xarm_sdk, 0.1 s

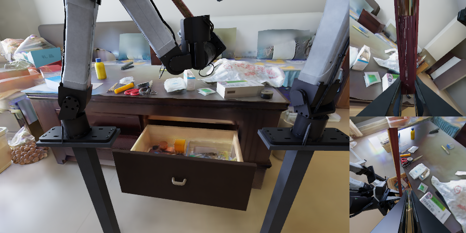R 288 -108 887, 30 69 -67, 88 -47 -9, 9. L 254 -89 734, 95 -32 5, -27 -68 68, 21. Camera -408 1 801, 89 7 -45, 6 -100 -3
right.set_servo_cartesian([288.5, -107.6, 887.0, -172.1, -47.8, 56.0])
right.set_gripper_position(76)
left.set_servo_cartesian([253.8, -88.6, 733.9, 85.9, -46.6, 74.2])
left.set_gripper_position(182)

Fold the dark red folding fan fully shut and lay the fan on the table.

right.set_servo_cartesian([310.1, -140.4, 887.8, -179.0, -47.6, 54.8])
right.set_gripper_position(82)
left.set_servo_cartesian([275.0, -62.4, 750.8, 88.7, -47.9, 73.8])
left.set_gripper_position(82)
